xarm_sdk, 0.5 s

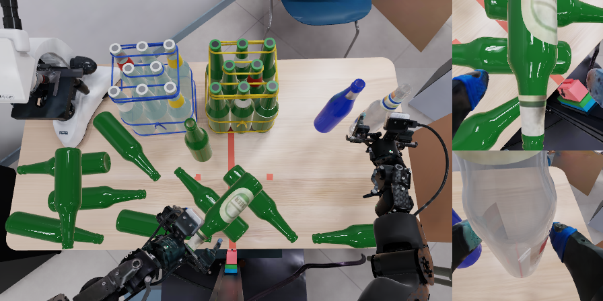R 424 -389 134, 89 -15 -44, -15 -99 4, 63. L 150 63 151, 39 -57 -73, -70 -70 17, 92. Camera 155 -4 873, 25 2 -97, -1 -100 -2
right.set_servo_cartesian([424.3, -389.1, 133.8, 175.0, -64.0, -3.9])
right.set_gripper_position(576)
left.set_servo_cartesian([150.3, 62.8, 150.8, 167.0, -41.8, -36.3])
left.set_gripper_position(839)

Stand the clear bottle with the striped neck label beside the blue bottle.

right.set_servo_cartesian([431.1, -388.3, 124.3, 178.8, -65.2, -8.2])
right.set_gripper_position(197)
left.set_servo_cartesian([150.2, 62.8, 150.8, 167.0, -41.8, -36.3])
left.set_gripper_position(850)
